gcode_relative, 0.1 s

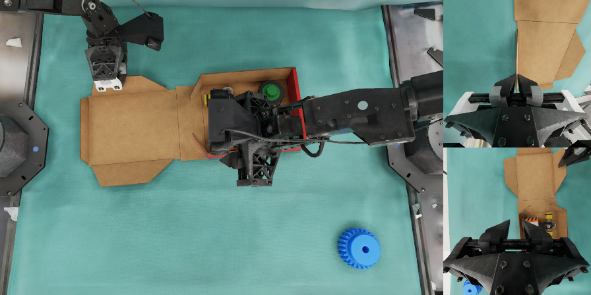R -26 -11 139, -1 53 -85, 100 1 -1, 30. L 152 219 47, -24 -2 -97, -97 -10 24, 3. Camera -140 10 680, 21 -2 -98, -1 -100 2

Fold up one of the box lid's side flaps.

T1 G91 G1 X0.0 Y0.0 Z0.0 A0.0 B0.0 C0.0 S30.1
T2 G91 G1 X-3.4 Y-0.1 Z0.8 A0.5 B-4.8 C0.0 S0.0
